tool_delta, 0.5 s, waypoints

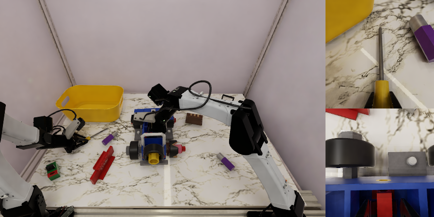R -55 554 479, -51 86 -2, -5 -1 100, 36. L -378 632 499, 55 62 56, 71 0 -70, 18. Camera 647, 1 65 76, 100 -1 0

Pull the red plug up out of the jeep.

R497499508500500500501 L500500500500500500482
